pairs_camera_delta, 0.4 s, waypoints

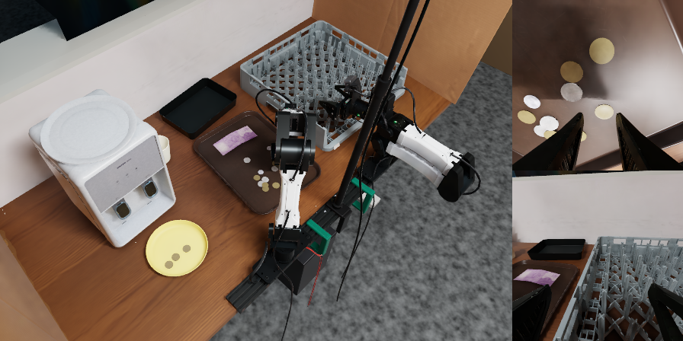R 253 -254 1371, -78 -46 44, 63 -61 48, 93. L 100 -14 1377, -1 57 82, 100 0 2, 32. Camera 1134, 1 -60 -80

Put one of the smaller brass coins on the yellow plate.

R: position x=+0 y=+0 z=+0 rotation rx=+0.1 ry=-0.1 rz=+0.0 | L: position x=+1 y=+27 z=+13 rotation rx=-4.5 ry=-0.5 rz=-0.2 grip=-1
